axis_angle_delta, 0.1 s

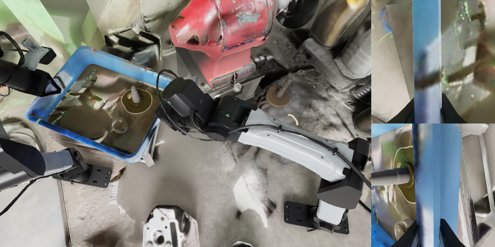R 176 132 246, 30 67 -68, -17 -66 -73, 17. L 196 462 246, 31 -22 -93, -17 -97 17, 18. Camera -88 15 806, 40 7 -91, 18 -98 0

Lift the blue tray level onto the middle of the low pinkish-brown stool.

right position: 2.8 1.1 3.9; rotation: 0.11 -0.77 -0.63 11.7; gripper: 0.0
left position: 3.4 2.1 -0.6; rotation: -0.85 -0.52 -0.13 11.3; gripper: 0.0
